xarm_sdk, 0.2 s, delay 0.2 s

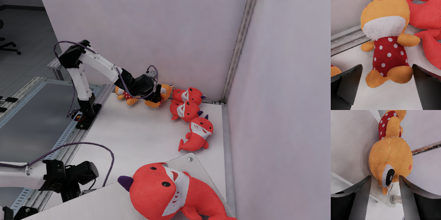R 278 -301 121, 62 -75 -22, -37 -53 77, 50. L 348 440 86, 37 76 -52, 91 -42 4, 90. Camera 561 -398 807, -12 71 -69, 99 17 0
right.set_servo_cartesian([277.6, -300.6, 121.4, 105.8, -37.1, 29.8])
right.set_gripper_position(467)
left.set_servo_cartesian([348.3, 440.1, 85.9, 175.4, -58.2, 69.3])
left.set_gripper_position(847)

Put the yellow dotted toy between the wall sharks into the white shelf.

right.set_servo_cartesian([269.9, -294.9, 123.2, 105.2, -36.7, 30.1])
right.set_gripper_position(470)
left.set_servo_cartesian([367.6, 455.0, 41.7, 172.8, -57.0, 70.0])
left.set_gripper_position(845)
